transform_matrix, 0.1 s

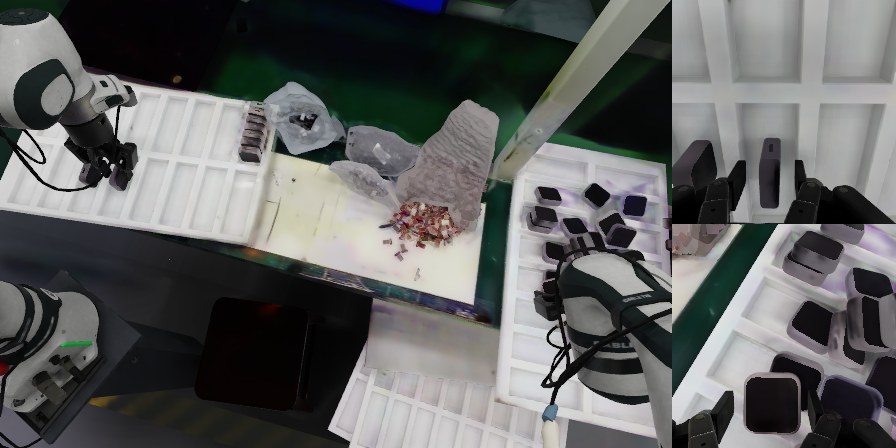R 614 -357 44, 28 28 -92, 76 -65 4, 66. L 300 525 45, -22 -11 -97, 45 -89 0, 45. Camera 245 -95 853, 27 20 -94, 58 -81 0
right matrix: 0.585 0.759 0.285 0.614 0.708 -0.650 0.276 -0.357 0.395 0.040 -0.918 0.044; gripper: 0.066
left matrix: 0.867 0.448 -0.218 0.300 0.434 -0.894 -0.111 0.525 -0.245 0.002 -0.970 0.045; gripper: 0.045

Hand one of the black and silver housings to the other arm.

right matrix: 0.582 0.762 0.285 0.614 0.713 -0.646 0.273 -0.358 0.392 0.044 -0.919 0.043
left matrix: 0.866 0.451 -0.217 0.300 0.436 -0.893 -0.114 0.526 -0.245 0.004 -0.969 0.047; gripper: 0.046
